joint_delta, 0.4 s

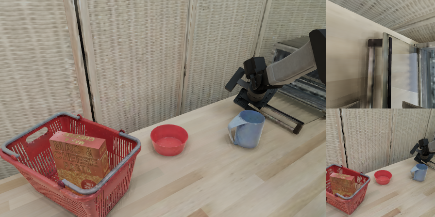R joints -23 127 85 -3 24 -44, 453 -296 39, 44 -62 -65, 1 -72 70, 74. Camera 4 465 497, 72 -47 -51, -55 -84 1

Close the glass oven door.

R493494497501497496499
